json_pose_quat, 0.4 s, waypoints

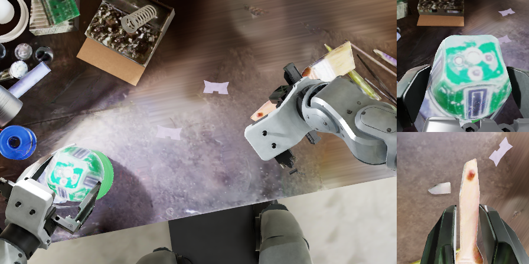R 267 -138 86, 20 25 -95, 84 45 29, 19. L 207 171 87, 68 -55 -50, -61 -79 3, 76. Camera 165 -24 859, 10 1 -100, -14 -99 -3
{"right": {"position": [0.267, -0.138, 0.086], "rotation": [0.022, 0.499, 0.851, 0.160], "gripper": 0.019}, "left": {"position": [0.207, 0.171, 0.087], "rotation": [0.175, 0.820, -0.274, 0.470], "gripper": 0.076}}

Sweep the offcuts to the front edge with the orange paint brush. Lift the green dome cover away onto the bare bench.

{"right": {"position": [0.296, -0.093, 0.112], "rotation": [0.015, 0.672, 0.663, 0.330], "gripper": 0.000}, "left": {"position": [0.208, 0.173, 0.088], "rotation": [0.170, 0.820, -0.276, 0.471], "gripper": 0.050}}
